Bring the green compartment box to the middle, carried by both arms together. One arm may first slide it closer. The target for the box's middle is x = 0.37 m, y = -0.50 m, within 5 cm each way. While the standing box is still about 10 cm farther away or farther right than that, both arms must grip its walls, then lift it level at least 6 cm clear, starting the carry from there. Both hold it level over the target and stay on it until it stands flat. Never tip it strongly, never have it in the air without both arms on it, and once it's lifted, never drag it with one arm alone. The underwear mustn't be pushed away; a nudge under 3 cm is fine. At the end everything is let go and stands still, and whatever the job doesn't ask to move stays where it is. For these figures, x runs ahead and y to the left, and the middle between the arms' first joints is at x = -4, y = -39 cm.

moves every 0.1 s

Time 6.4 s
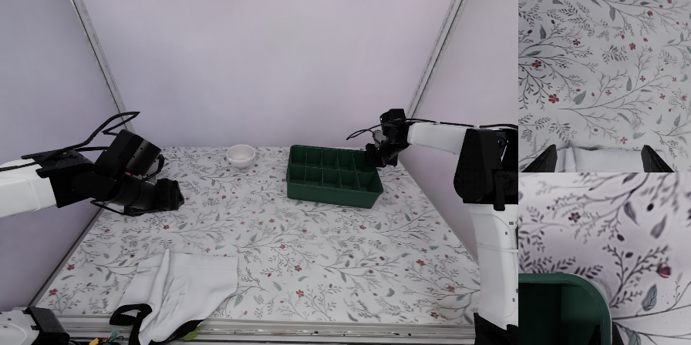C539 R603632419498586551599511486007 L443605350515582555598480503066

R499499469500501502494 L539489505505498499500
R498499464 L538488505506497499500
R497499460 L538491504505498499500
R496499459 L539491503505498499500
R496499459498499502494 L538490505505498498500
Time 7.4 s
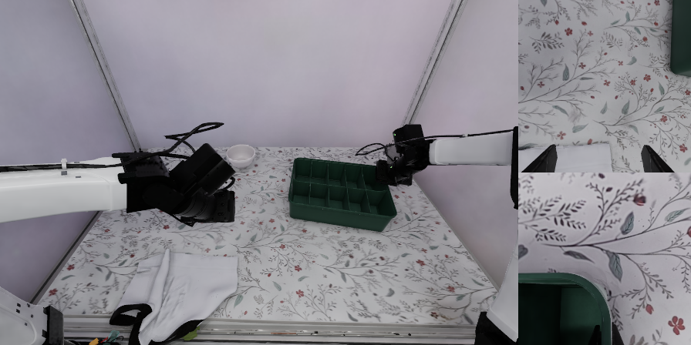C539 R604632395500585553598510484007 L476607345518582555598483493066

R492499458498498502494 L538494501503499500500
R492500457498498502494 L538495500503499501500
R492500457498498502494 L538496499503499501500
R493500459498498503494 L536495499503499501500
R493500458498498503494 L537496499503499501500
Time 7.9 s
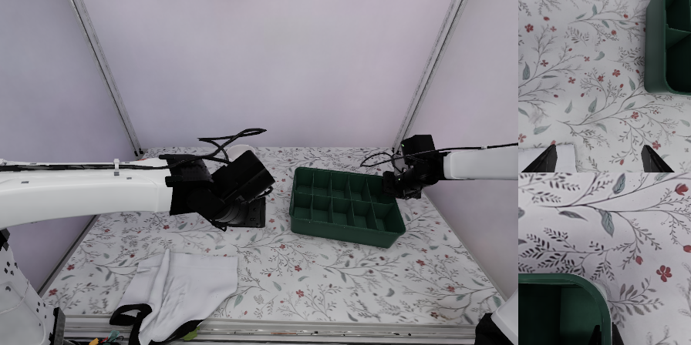C539 R603632381500585552598510484007 L493608342520582554598483488066

R493500458499498503494 L538497498503500502500
R493500459499498503494 L535497500503499502500
R492500460499498503494 L533497500503499502500
R492500465499498503494 L527497500502499502500
R492500470499498503494 L522496501502499502500
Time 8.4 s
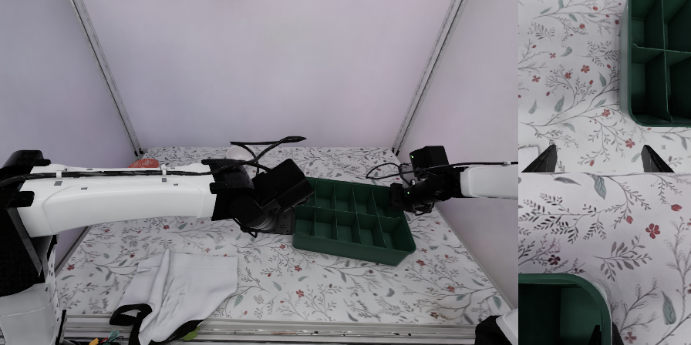C539 R603632368500585552598510484007 L508609339522582553597485484066

R493500474499498503494 L518496502502499501500
R493500477499498503494 L514496502503498501500
R494500483499498503494 L508496503503498501500
R494500483499498503494 L506495504503497501500
R494500484499498503494 L505495504503497501500
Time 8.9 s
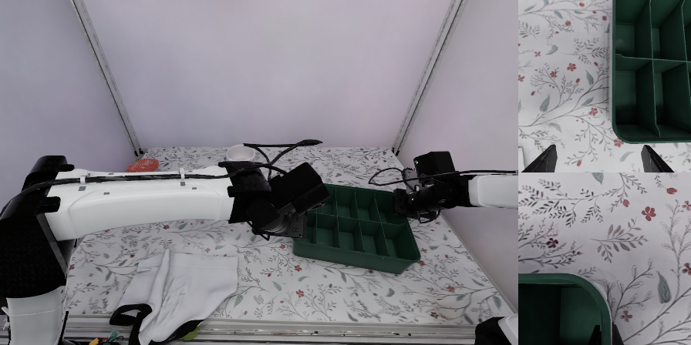C539 R602632363500585552598510484007 L514610338522582553597485482066

R493500483499498503494 L506494505503497501500
R493500482499498503494 L507495504503498501500
R493500483499498503494 L507496504503498501500
R493500483499498502494 L506496504503498501500
R494500486499498503494 L503496505503498500500
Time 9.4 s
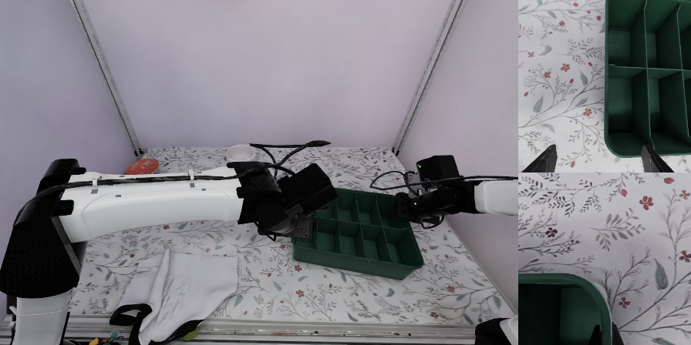C539 R602631360500585552598510484007 L516610338522582553597486482066

R494500489499498503494 L501495505503497500500
R495500491499498503494 L500494506503497500500
R495500492499498503494 L500494506503497500500
R495500492499498503494 L500494506503497500500
R495500493499498502494 L500494506503497500500
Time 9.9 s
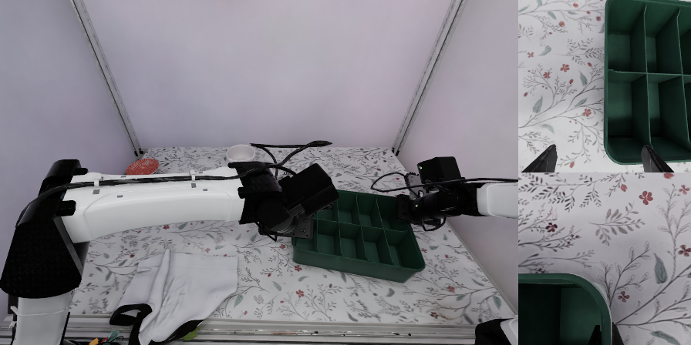C539 R602631358500586552598510484007 L517610338521582553597486482066

R495500496499498502494 L500495505502498500500
R495500498 L499498504
R496500500 L498500502
R496500500
R496500500
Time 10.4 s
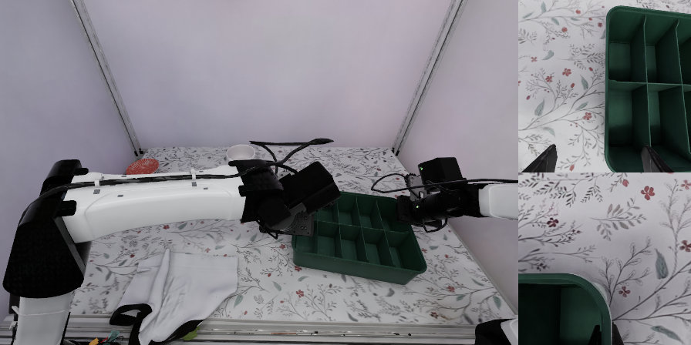C539 R601631357498586551598511485007 L517608339521581555598486483066

R497500501
R498500501
hold
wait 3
L502510501500499500500
L505520501
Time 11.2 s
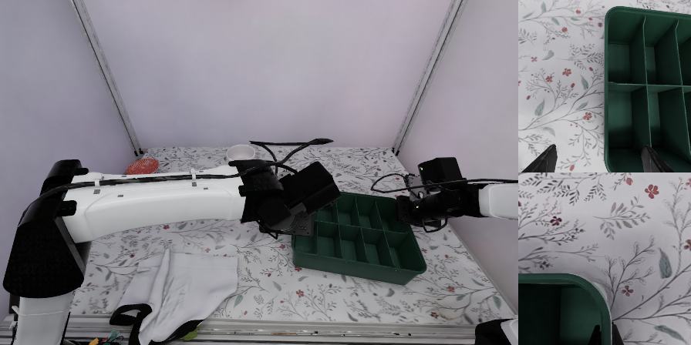C539 R601631357497586551598511486007 L517609339521581555598486483066

L509533503500498500500
L510540506
L511540506500497500500
L510532508
L509522510501498498500
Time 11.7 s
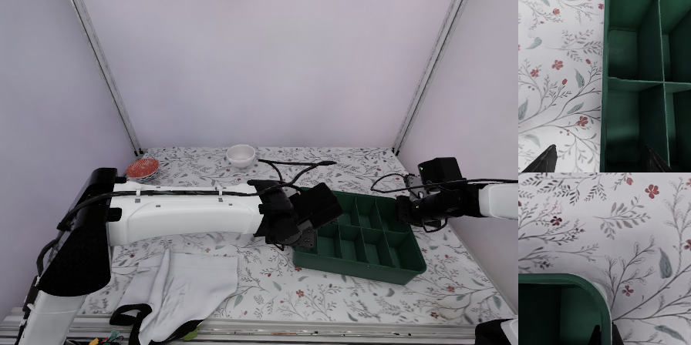C539 R601631357497586551598512486007 L520622340518582554598489485066

L508516510502499498500
L506512511502499498500
L504511511
L503510510
L502508509
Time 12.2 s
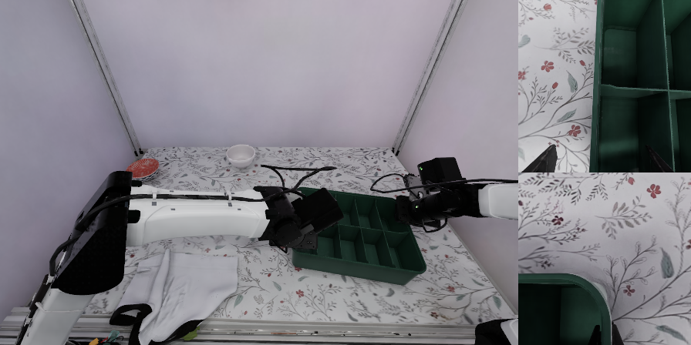C539 R600631357497586551598512486007 L522626342518582555598487486066

L502508508
L503509508
L502508508
L501506507
L501503507
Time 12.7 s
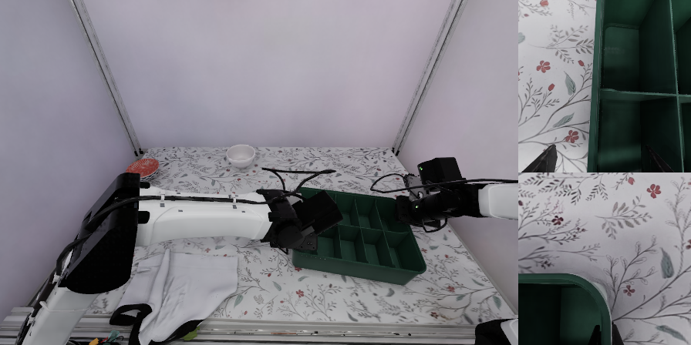C539 R600631357497586551598512486007 L522629343518582555598487487066

L501500506501500499460
L501500505501500499460
L501500505501501499460
L501500504501501499472
L501500504501501500478
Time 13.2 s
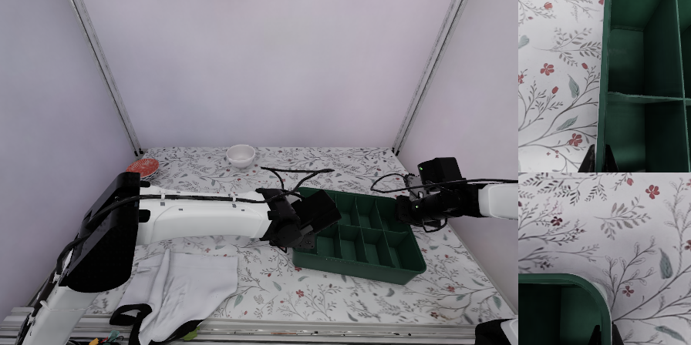C539 R601631357497586551598512486007 L521629344517582555598488487006

L504499502501501498494
L504499500501500498494
L504499500501500498494
L504499500
L504499500
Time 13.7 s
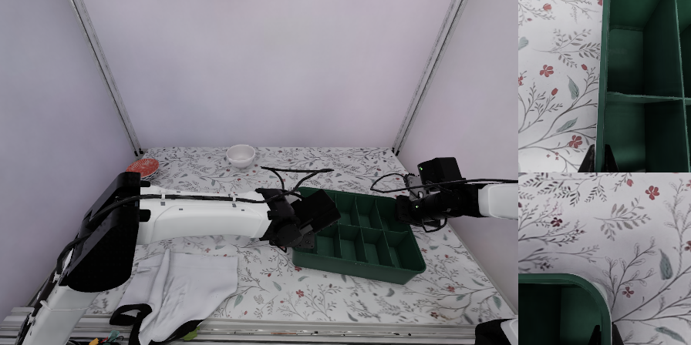C539 R601632357497586551598512486007 L521630345517582555598488487006

L504499500
L504498500
L503498500
L503498500
L503498500
L503498500
L503498500
L503498500
L503498500
L503498500
L503498500
R499494499 L502492500
R499488499 L502486500
R499472499 L501470500
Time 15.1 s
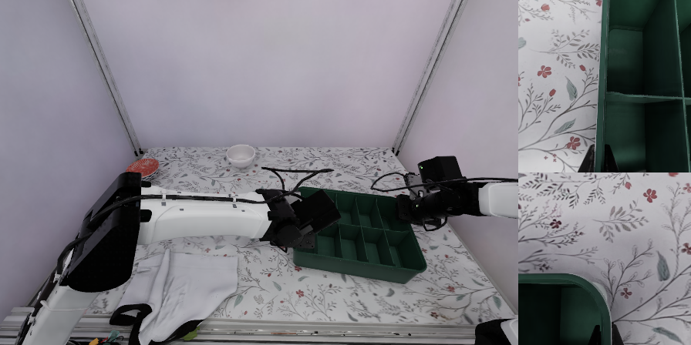C539 R601630358498586551599510486007 L522629345518581556598488486006

R499458499 L500455500
R498446498 L499442500
R497441496 L497436499
R495453493500501503494 L495446497
R494466490499501504494 L494459495
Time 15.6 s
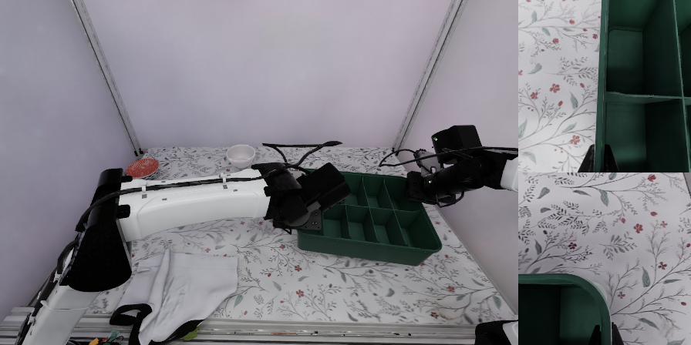C539 R602612360500585553599509487007 L523612347518579558598487487006

R494484489498501504494 L494476494496501501494
R494495490497501504494 L495487494496501501494
R494499491498500503494 L495493494496501500494
R495499492498500503494 L496495495496501500494
R495499493 L496495495497501500494
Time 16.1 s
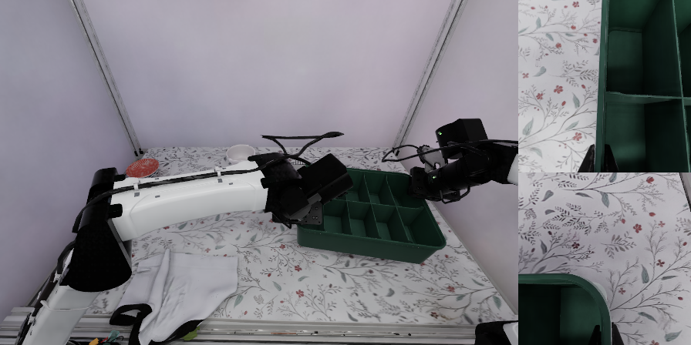C539 R602609359499585552599510486007 L523609346518579558598488486006

R495499493 L497495495497500500494
R495498494 L496495496
R495497496 L497494497
R495497499 L497495499
R495497501 L497495500
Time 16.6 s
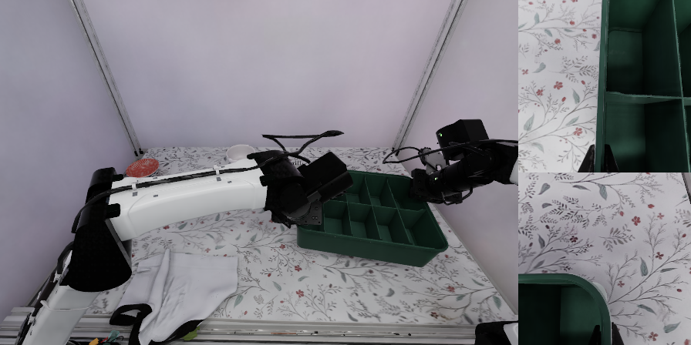C539 R602610357499587550598510485007 L523608345518581556598488485006

R496497502 L497497500
R496497503 L498498500
R496498503 L498498500
R496498503 L498498500
R497498503 L498498501
R497498502 L498498500
R497498502 L499498500
R498498502
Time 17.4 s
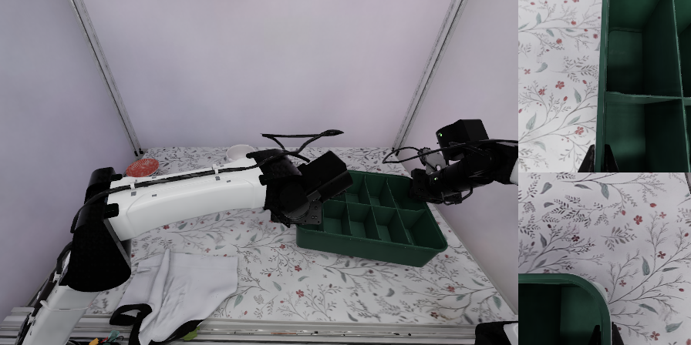C539 R602610357498587550598511485007 L522608345518581556598488485006

R498498502
R499498502
R499498502
R499498502
R499498502
R499499502
R499499502
R500499502
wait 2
R496500504 L498501503
R493500507 L494501506
R484500516 L485501515
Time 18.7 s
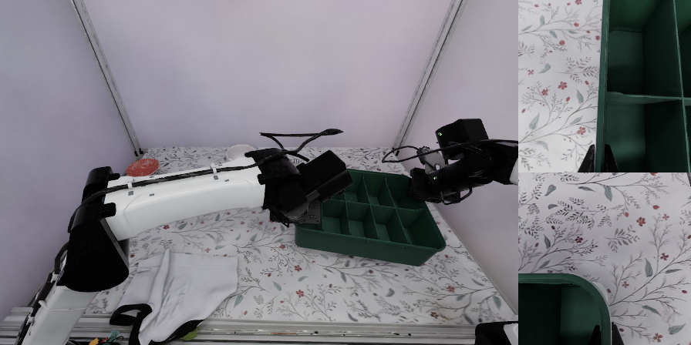C539 R601609357497586551598512486007 L521607345517581556598489486006

R475500524 L476502524
R470500534 L471503534
R469501537500502498494 L469504540
R477501531500503497494 L477505536499503498494
R477501530501504497494 L477505536499503498494
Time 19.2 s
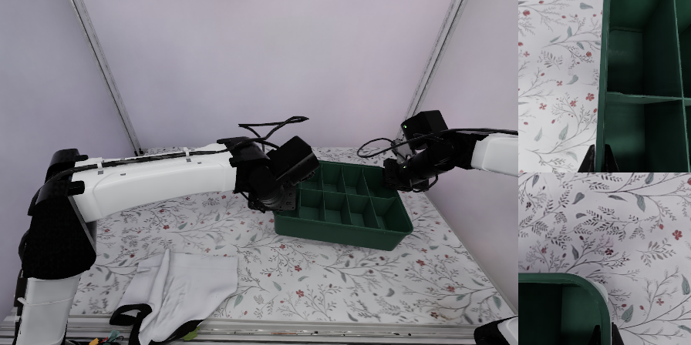C539 R587609368494586550598514488007 L508606354515581556599490488006

R477500531501504497494 L476505536499503498494
R479500529501503496494 L478506533500503497494
R476500531501503496494 L475506534500503497494
R475500531501503496494 L475506535499503497494
R481500527500503496494 L480505530499503497494
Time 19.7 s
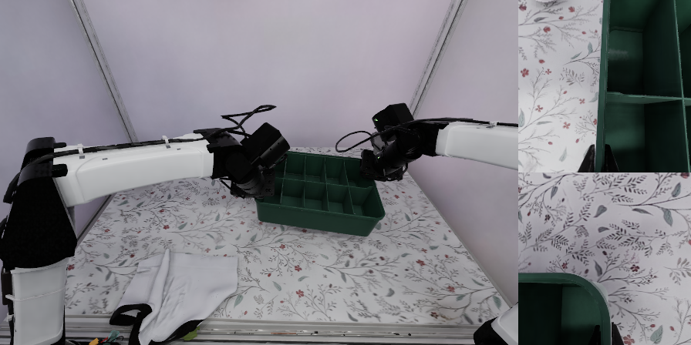C539 R578609377494586551598514488007 L499606363515581556599490488006

R482501525500503496494 L481505529499503497494
R484501522500503496494 L483506525499502497494
R488503517500503496494 L487508521499502497494
R491504515500503496494 L490508518499502497494
R497515509500503496494 L496519512499502497494
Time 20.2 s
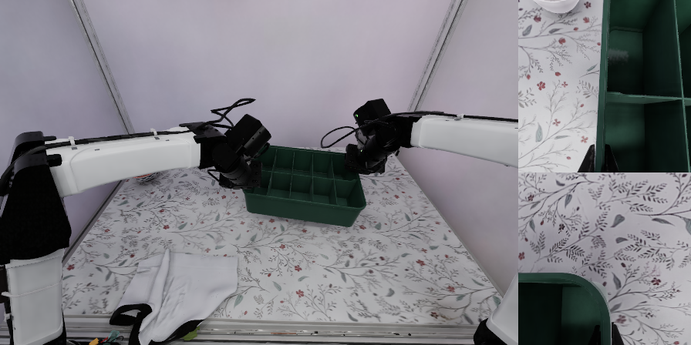C539 R570610385494586551598514488007 L491607371515581556599490488006

R501524506501503496494 L499529509499502497494
R502536505501503496494 L501540507500502497494
R502544505501502497494 L502545507
R502539506501502498494 L501539507
R502536507502502498494 L502535508
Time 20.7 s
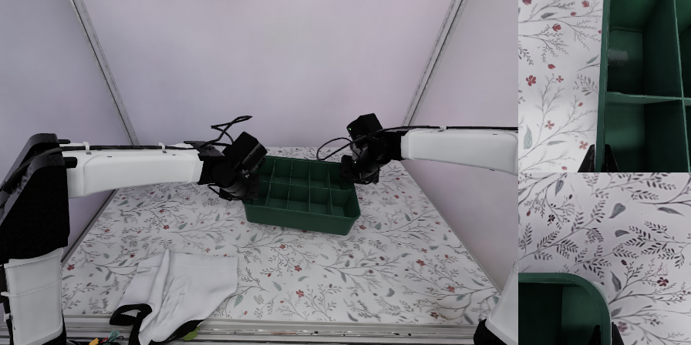C539 R569620384495586550598513488007 L490617371517581556598488488006

R504533506502502498494 L503532508
R505533506501503497494 L504533508
R506532505500503497494 L504533508
R506529505500503497494 L504530508
R507524503500503497494 L505525507
